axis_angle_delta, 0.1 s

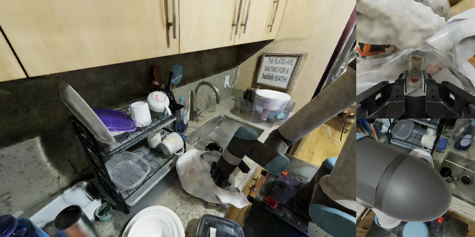R 365 201 199, 21 36 -91, -80 59 5, 24. Camera 207 602 800, 57 -64 -51, -75 -66 -3

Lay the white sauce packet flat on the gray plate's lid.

position: -1.2 -0.2 2.7; rotation: -0.70 0.68 0.23 12.2; gripper: 2.3
